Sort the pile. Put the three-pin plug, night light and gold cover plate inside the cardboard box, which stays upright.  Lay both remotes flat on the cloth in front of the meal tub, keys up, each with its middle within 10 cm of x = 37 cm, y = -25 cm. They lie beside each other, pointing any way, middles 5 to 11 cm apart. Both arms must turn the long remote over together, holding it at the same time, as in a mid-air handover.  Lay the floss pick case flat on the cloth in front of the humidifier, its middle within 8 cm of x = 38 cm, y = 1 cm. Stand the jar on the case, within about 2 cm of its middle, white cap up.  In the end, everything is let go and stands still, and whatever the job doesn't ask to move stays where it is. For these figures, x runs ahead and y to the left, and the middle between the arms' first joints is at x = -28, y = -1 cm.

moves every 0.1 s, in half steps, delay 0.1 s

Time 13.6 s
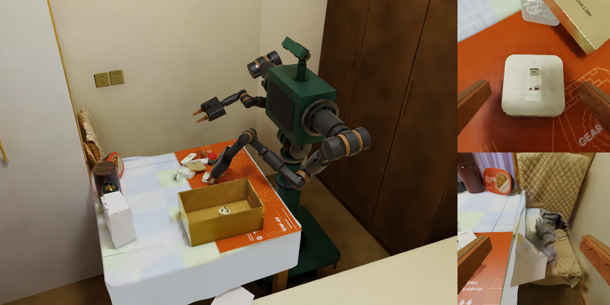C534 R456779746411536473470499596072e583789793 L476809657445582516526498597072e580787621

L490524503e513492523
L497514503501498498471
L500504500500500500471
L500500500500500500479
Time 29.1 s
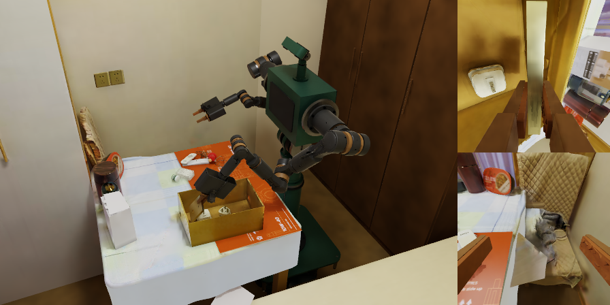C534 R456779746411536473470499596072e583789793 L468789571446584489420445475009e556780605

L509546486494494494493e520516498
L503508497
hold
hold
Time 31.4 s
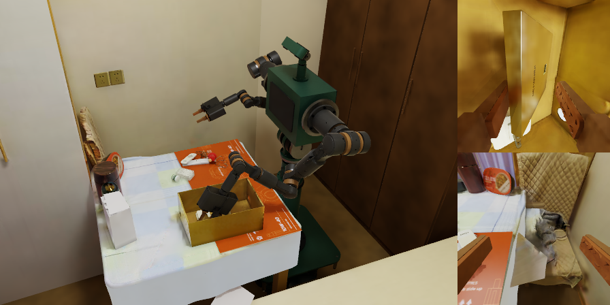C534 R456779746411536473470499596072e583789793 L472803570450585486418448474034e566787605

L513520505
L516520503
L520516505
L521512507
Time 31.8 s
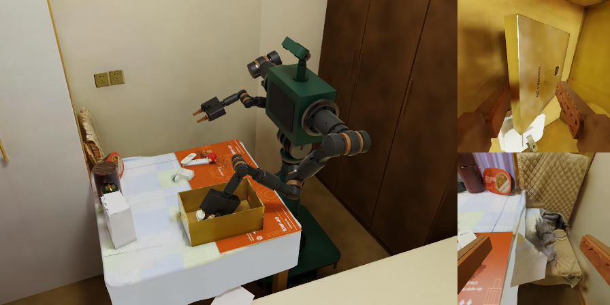C534 R456779746411536473470499596072e583789793 L476808571450585486418448474034e571789606

L523506508
L523502508
L523468508500500500520
L522436510500500500520
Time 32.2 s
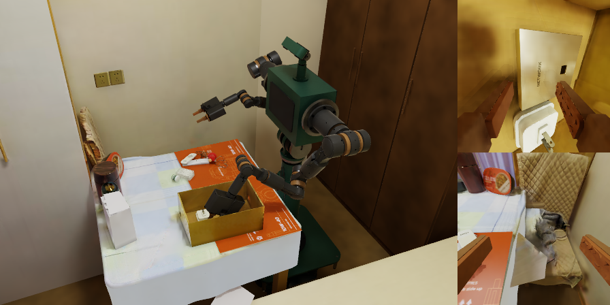C534 R456779746411536473470499596072e583789793 L482807572451586485418449474042e572789608

L512410521501502503512
L509396529501504503500
L488408528511518504500
L471426524519528506500
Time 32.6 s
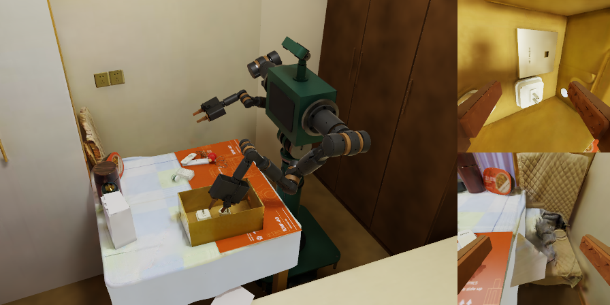C534 R456779746411536473470499596072e583789793 L483790577450586489417449477054e565785611

L466444514519530506500
L465460511519532506500
L466468507521530507500
L465472505521530507500
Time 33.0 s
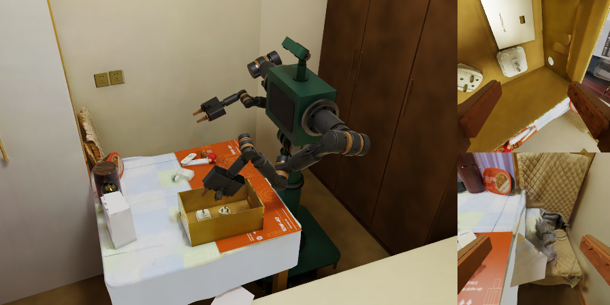C534 R456779746411536473470499596072e583789793 L476778582446582518416447490054e552776606

L465474503519532506500
L467474504519532506500
L467472504519530506500
L465474503520530505500
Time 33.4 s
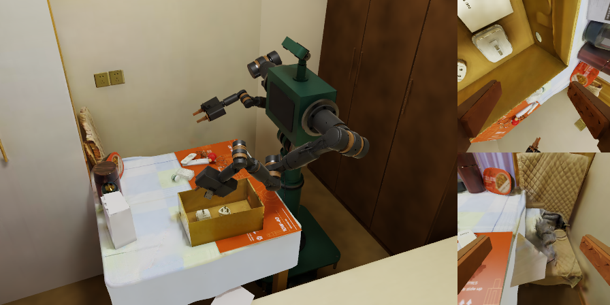C534 R456779746411536473470499596072e583789793 L469774584450575543417444503054e544770598

L479484499511518504500
L495492496
hold
hold
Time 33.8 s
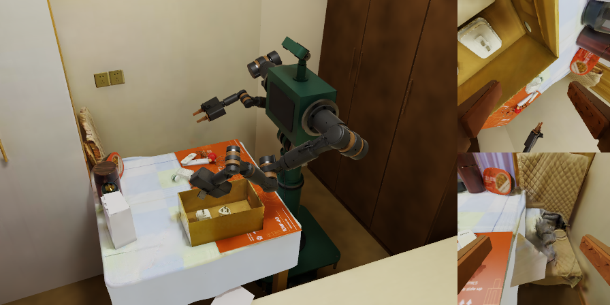C534 R456779746411536473470499596072e582790793 L466772583453573550418443506054e540767593

hold
R497474497
R496448494500502500500
R476434471497514497500
R458434450494524492500e293566408
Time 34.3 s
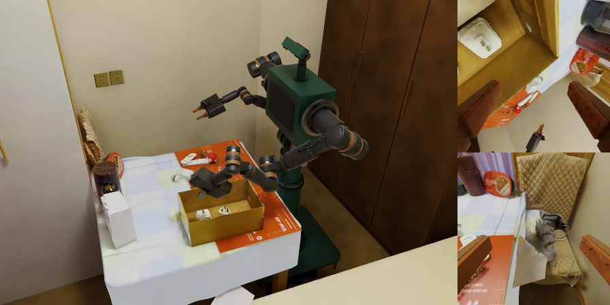C534 R455773745411538476473499596072e572793789 L466772583453573550418443506054e540767593

R447430433492526493500e264540386
R444432436496528494500
R445436431492528493500
R445438431490528492500e354450359
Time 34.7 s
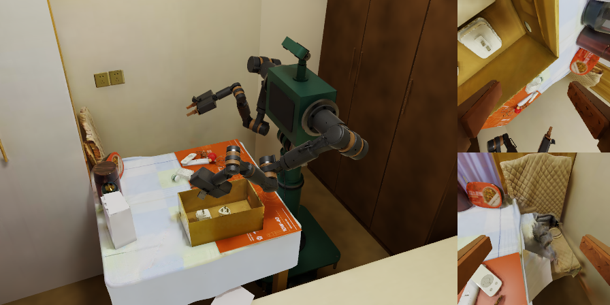C534 R445761733411545493495504600072e531799762 L466772583453573550418443506054e540767593

R447440433492530491500e372434378
R448440436494530492500
R452444437494528492500
R452450441495526490500
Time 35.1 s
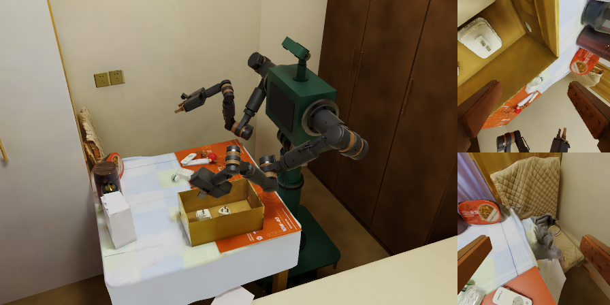C534 R433749718416552513520509598072e506785735 L466772583453573550418443506054e540767593

R473470468496514494500
R493488489
hold
hold
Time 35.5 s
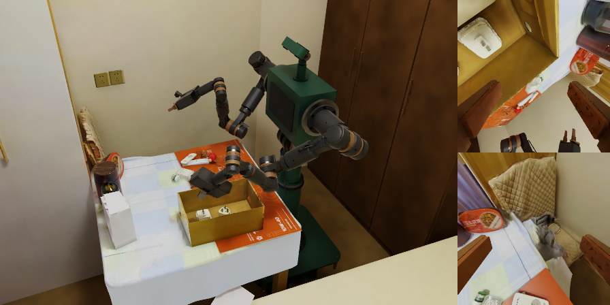C534 R429745714418555517526510596072e501778725 L466772583453573550418443506054e540767593

hold
R499508491e503500499
R497526465500500494500e510500491
R497550434498500487500e515498480
R503574404496500482500e522496472
R511596387497502478500e531496466
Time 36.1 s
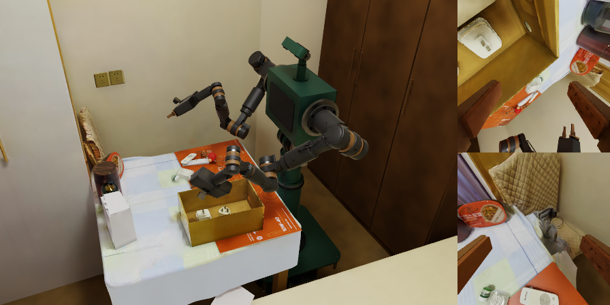C534 R429755701423562516528510595072e504778722 L466772583453573550418443506054e540767593

R524614381498504476500e536496462
R538628382496508473500e539494460
R549632392499510472500e539492460
R559628406500510475500e538490464
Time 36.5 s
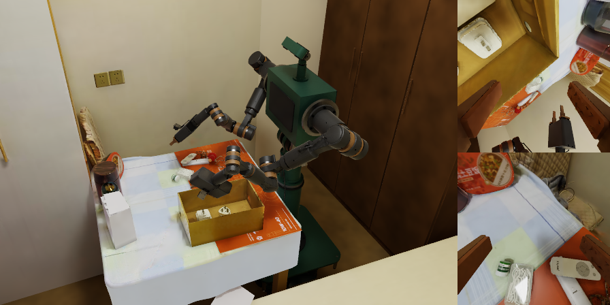C534 R436781676437576518536507593072e511776715 L466772583453573550418443506054e540767593

R566618425501512477500e536492468
R563600445502512482500e531492472
R550572464503510486500e524494481
R530542481503504492500e515496488
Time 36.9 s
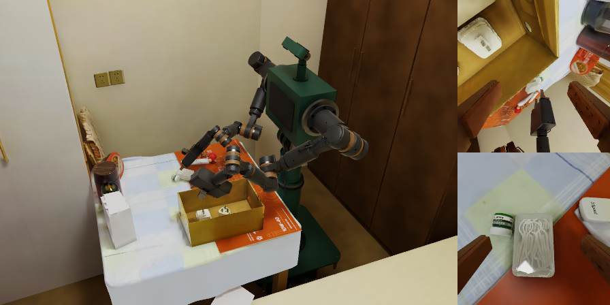C534 R448803664450583524544501590072e517775709 L466772583453573550418443506054e540767593

R511516491e506498496
R503504499
hold
hold
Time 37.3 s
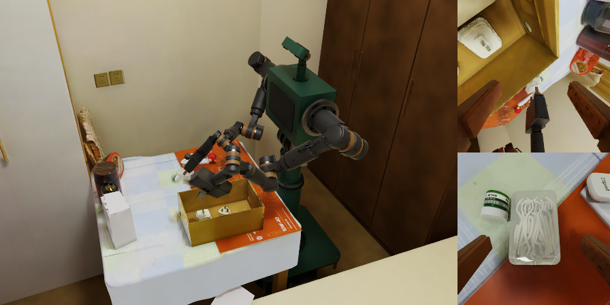C534 R449804663451584524544500590072e518775708 L466772583453573550418443506054e540767593

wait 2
R498508499
R496518501
R495520502501498498500
R495520502
R495520502
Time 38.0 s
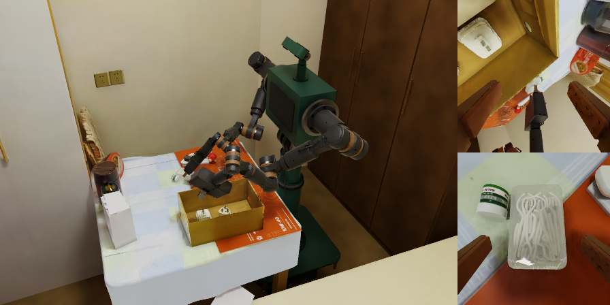C534 R449808662451584523543500590072e518776709 L466772583453573550418443506054e540767593

R495520502
R494520504
R494520504
R497512503501500498463
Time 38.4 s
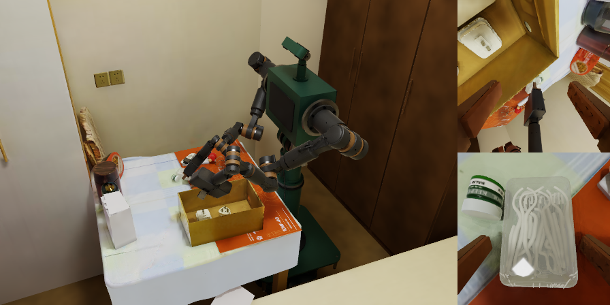C534 R447812663451584523543500590072e518776710 L466772583453573550418443506054e540767593

R499504502501500498463
R500500500500500500472
R500500500500500500484
R500500500500500500484
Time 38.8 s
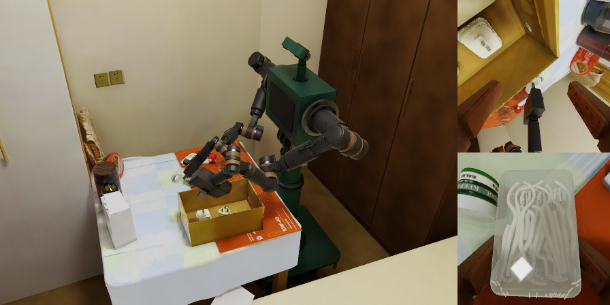C534 R447813663452584524543500590052e518776710 L466772583453573550418443506054e540767593

R500500500500500500484
R494468494497496501490
R487436487497494501490
R466430463497482503490
R448436442494472504490
R467464466496484505490
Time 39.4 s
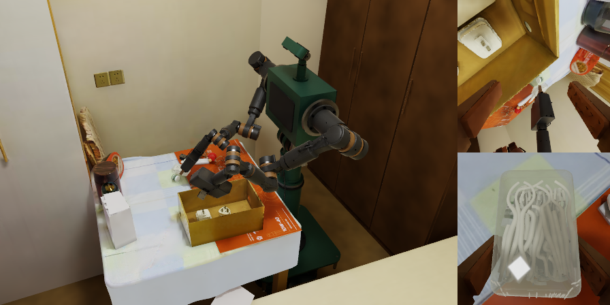C534 R441800657448584515531503595052e514773708 L466772583453573550418443506054e540767593

R490488492
hold
hold
hold
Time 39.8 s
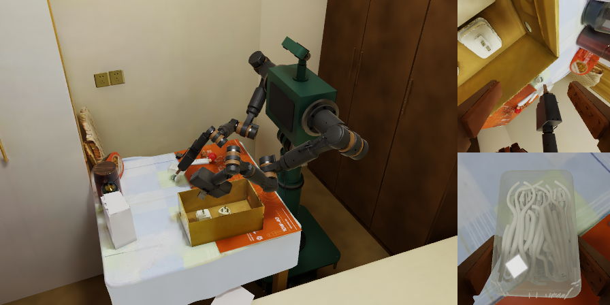C534 R440799655447583514529503595052e511770708 L466772583453573550418443506054e540767593

R498504489500494500490e496498499
R490510456502478501490e486490497
R480516423504460499490e474478495
R473524404504448499490e466470495
R472528402504446501490e466468495
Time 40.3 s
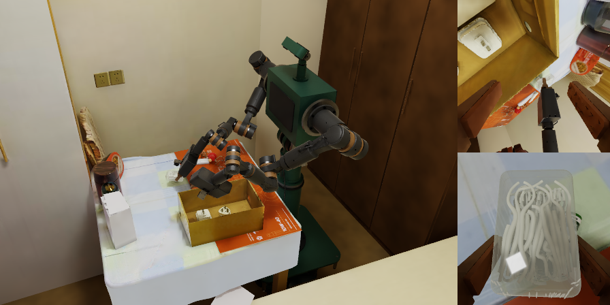C534 R437802642445584502508502600052e508767707 L466772583453573550418443506054e540767593

R471528412504450501490e466466495
R471526429501458503490e468466495
R472516452501470503490e475474498
R481510476501484503490e486482497
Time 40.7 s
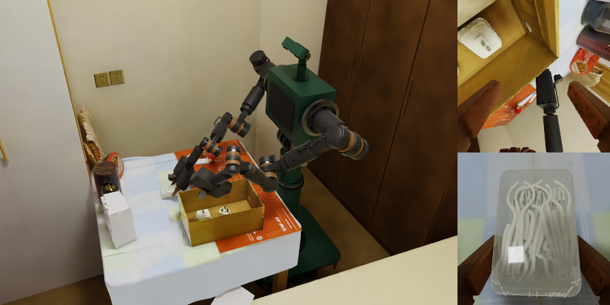C534 R432808624447583484473501596052e502761706 L466772583453573550418443506054e540767593

R490500492e494492500
hold
hold
hold
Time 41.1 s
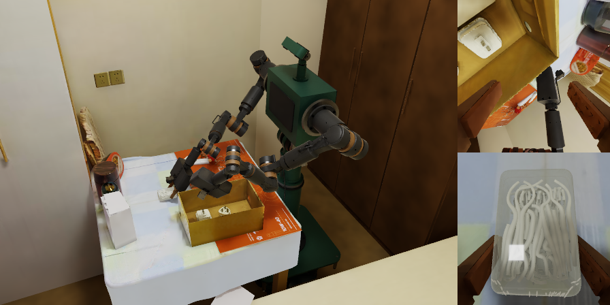C534 R430808622447583482468501595052e500759706 L466772583453573550418443506054e540767593

hold
R502510501
R504518501499500497490
R504522501
R502520501
R502512501501500498514
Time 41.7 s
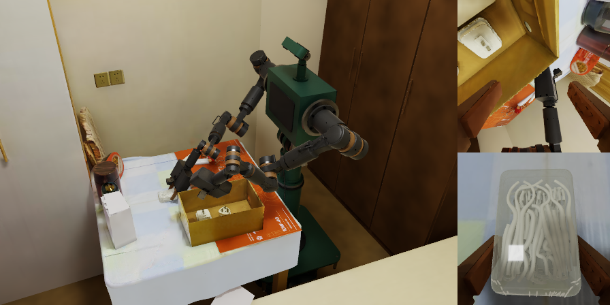C534 R431812623448583481468501595052e500760706 L466772583453573550418443506054e540767593

R502504501501498498514
R500500500500500500509
hold
hold
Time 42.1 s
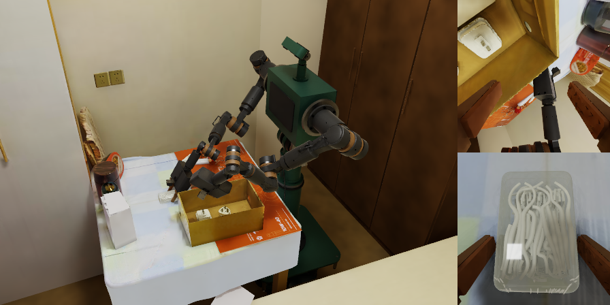C534 R431813623449584482468501595065e501760706 L466772583453573550418443506054e540767593

hold
R508476507500504500500
R517452512500508500500
R513452519497520501482
R506462525497530503482
R504472527497532503490
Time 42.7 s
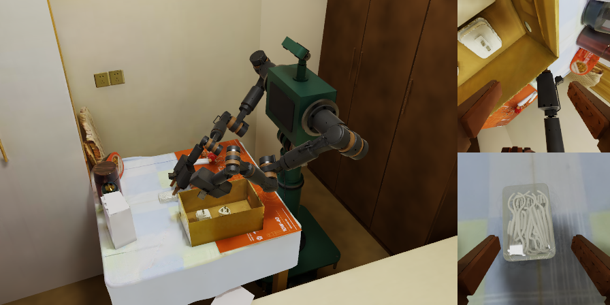C534 R433804628446583489482501598051e501760706 L466772583453573550418443506054e540767593

R502478526495532502500
R502480526495534502500
R502480526497534503500e515488480
R502488513499518502500
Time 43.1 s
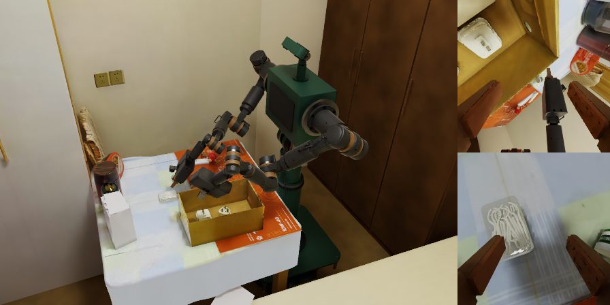C534 R433799634442582501508505600049e502759704 L466772583453573550418443506054e540767593

hold
hold
hold
R501502503500504500500e497498501
R506506513501512498500e489492502
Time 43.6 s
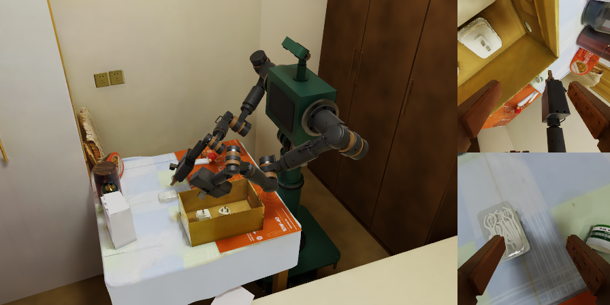C534 R434799634442582502510505599049e502758703 L466772583453573550418443506054e540767593

R510510527503522499500e482486504
R509514543505532504500e477482505
R506518557506538506500e475480506
R502518568508540507500e475478506
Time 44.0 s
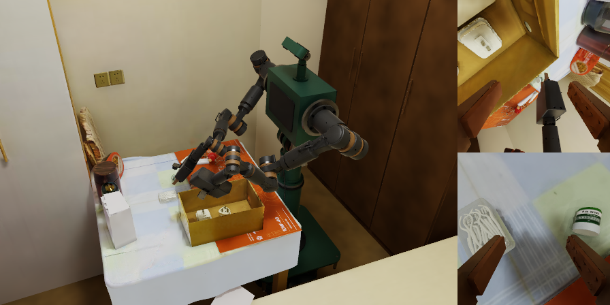C534 R437803642444581517533503594049e499754704 L466772583453573550418443506054e540767593

R499516571509540510500e477478505
R496510560509532510500e484482503
R495504539506520506500e491490501
R497500516503508503500e496496501
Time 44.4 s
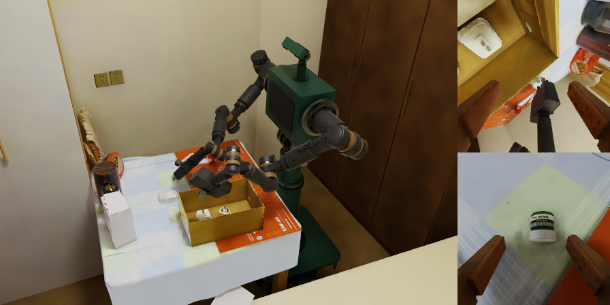C534 R437805653446578533552500585049e495751704 L466772583453573550418443506054e540767593

hold
hold
hold
hold
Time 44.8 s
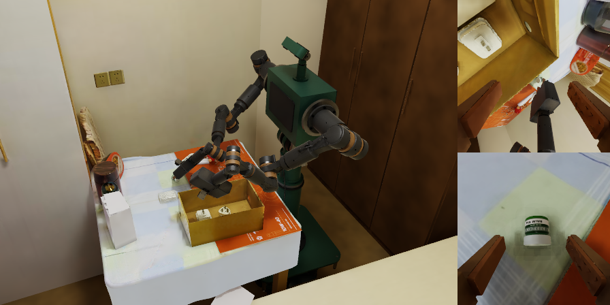C534 R437805654446577535554500584049e495751705 L466772583453573550418443506054e540767593

R496508505
R491516508500498500500
R490520509
R490520509
R491520508
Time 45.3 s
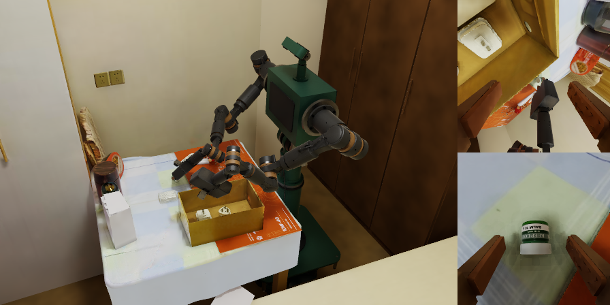C534 R435808656446577535554500584049e494752706 L466772583453573550418443506054e540767593

R492520506
R492520506e513516500
R494520506e515518499
R501514504501500498463
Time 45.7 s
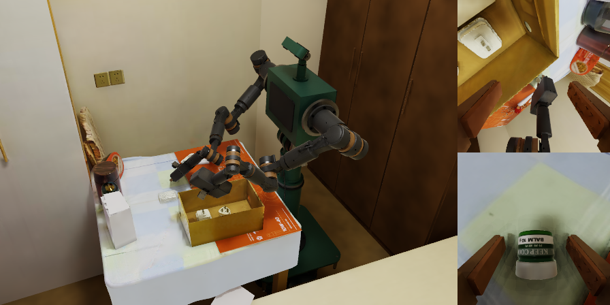C534 R432812658446576535554500584049e495754706 L466772583453573550418443506054e540767593

R500504500501498498463
R500500500500500500472
R500500500500500500484
R501500498500500500484
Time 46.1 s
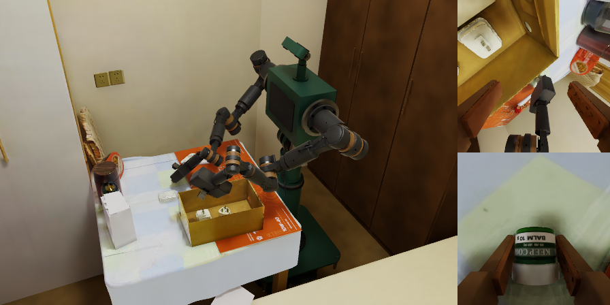C534 R433814658446577535554499584029e496755706 L466772583453573550418443506054e540767593

R500500500500500500484
R500480500
R500458500
R498436499
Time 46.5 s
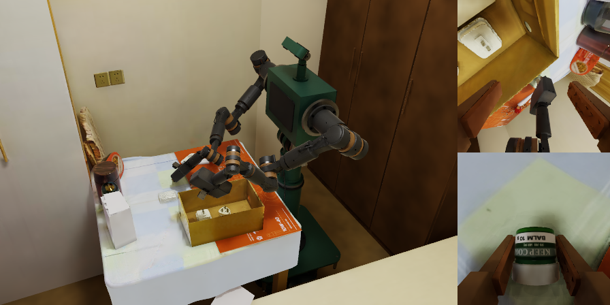C534 R433810658446577535554499584029e495754707 L466772583453573550418443506054e540767593

R498422499
R499428497
R499440497e495488496
R499468497473536516490e511506491
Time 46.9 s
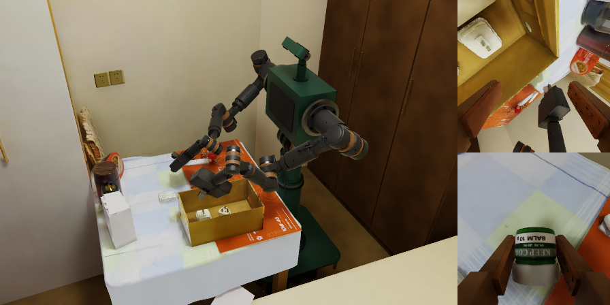C534 R432795658446576535554499584029e492751707 L466772583453573550418443506054e540767593

R501494498449572531490
R503502499444580534490
R503502499443580536490
R502502501443580536490
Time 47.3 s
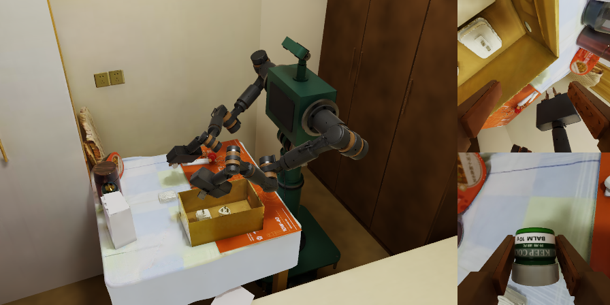C534 R432793658446577535584545532029e494752706 L466772583453573550418443506054e540767593

R503502499443580536490
R503502499443580536490
R503502499443580536490
R503502499444580534490
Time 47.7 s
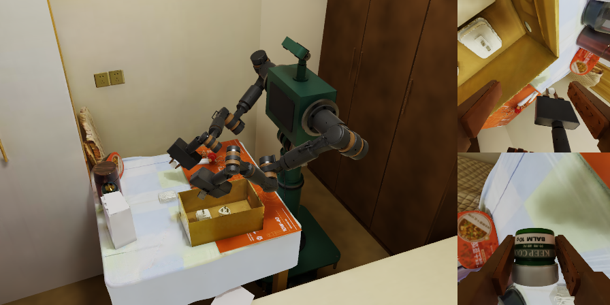C534 R432793658446577534569564466029e497754704 L466772583453573550418443506054e540767593

R503502499444580534490e523510487
R503502499470544519490e518508491
R504504499495508502490
hold
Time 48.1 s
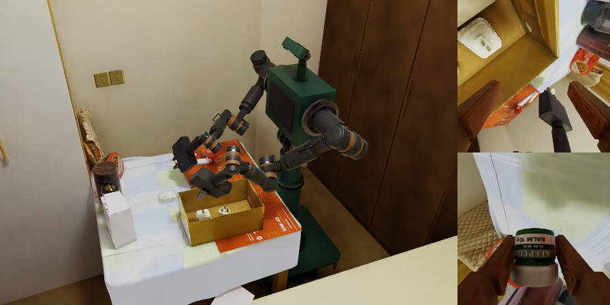C534 R432793658446577535533557425029e500756703 L466772583453573550418443506054e540767593

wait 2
R496504492495500502490e499504502
R484512471483500511490e499512508
R469520447468498519490e501520515
R465526429456496523490e500530523
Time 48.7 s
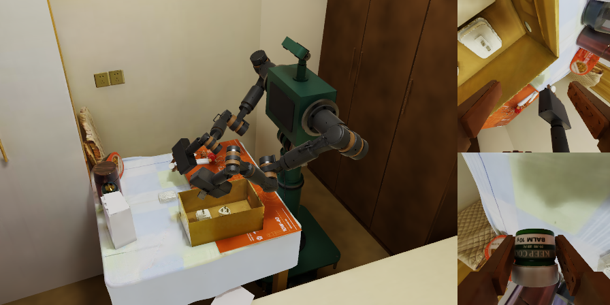C534 R429796651440576524530549418029e501758704 L466772583453573550418443506054e540767593

R470526414448496522490e502534526
R479522406445494519490e504532527
R494518407446492515490e504532527
R507516418452492509490e504530527
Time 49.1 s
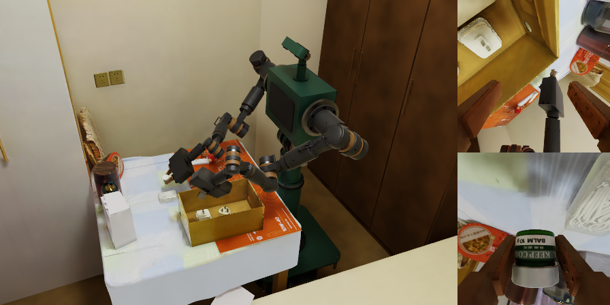C534 R425800631428569490529516406029e501764709 L466772583453573550418443506054e540767593

R511510436463492504490e504524520
R508506463478494503490e504516514
R505504487493498502490e502506505
hold
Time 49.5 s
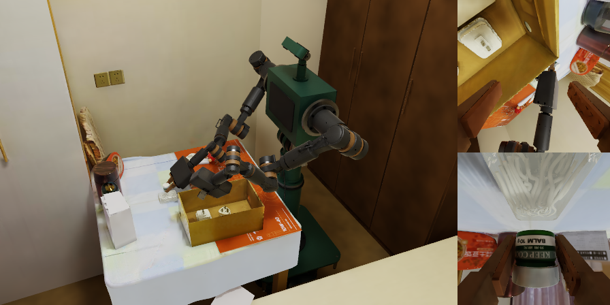C534 R426801622428564475532500405029e502768713 L466772583453573550418443506054e540767593

hold
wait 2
R500510500
R500522500
R500524500501500498490
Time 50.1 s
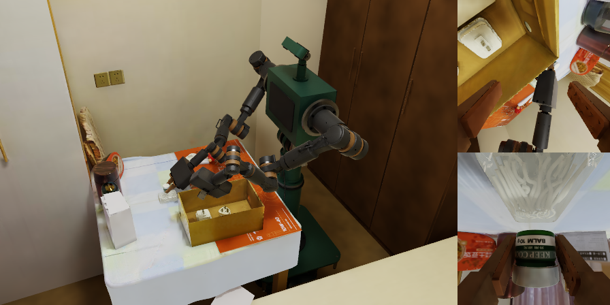C534 R426803622427564475532500405029e502768713 L466772583453573550418443506054e540767593

R500524500
R498512499501500498514
R500502500500500500514
R500500500500500500509
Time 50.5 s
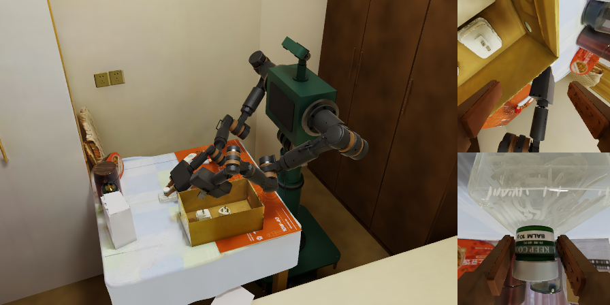C534 R426807622428565476532500405038e503769713 L466772583453573550418443506054e540767593

hold
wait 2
R513478505
R525456508
R533442509498498499512
